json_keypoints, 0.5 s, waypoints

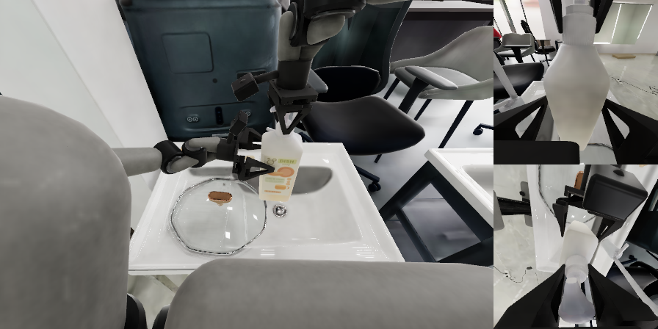R 417 -16 261, -1 0 -100, 98 21 -1, 36. L 423 6 160, -6 -99 -13, -100 6 -1, 89. Base. Camera 65 58 500, 69 2 -72, 2 -100 0
{"right": {"points": [418.9, -16.3, 381.4, 390.0, -21.8, 261.7, 444.6, -10.3, 261.0]}, "left": {"points": [429.9, 125.0, 175.0, 368.8, 9.4, 159.5, 477.2, 3.0, 160.3]}, "base": [0.0, 0.0, 0.000]}

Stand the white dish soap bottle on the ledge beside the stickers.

{"right": {"points": [419.6, -16.9, 381.8, 408.4, -18.7, 261.9, 428.0, -14.6, 261.7]}, "left": {"points": [428.3, 107.0, 172.8, 387.2, -9.6, 157.4, 454.3, -14.0, 157.9]}, "base": [-0.1, 0.0, -0.001]}
